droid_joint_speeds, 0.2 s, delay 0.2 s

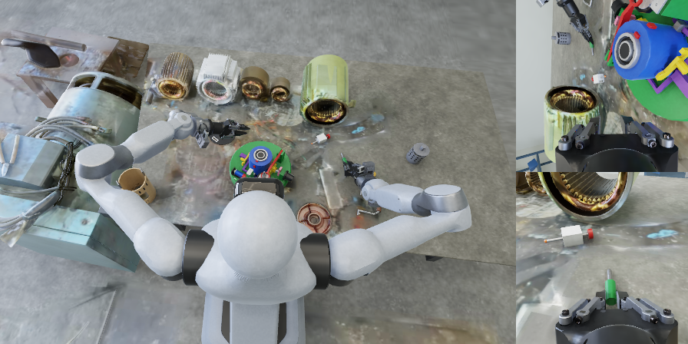R joints 23 25 -109 86 97 18 2, 563 -406 12, 78 15 -60, 20 -98 1, 15. L joints -27 -41 83 -81 16 -33 -2, 598 56 196, 30 -81 -51, -17 48 -86, 29. Camera -170 2 1291, 46 0 -89, 2 -100 1

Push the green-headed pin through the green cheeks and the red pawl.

[0.31, -0.22, -0.01, 0.23, -0.10, -0.24, 0.04, 1.00, 0.00, 0.00, 0.00, 0.00, 0.00, 0.00, 0.00, 0.67]
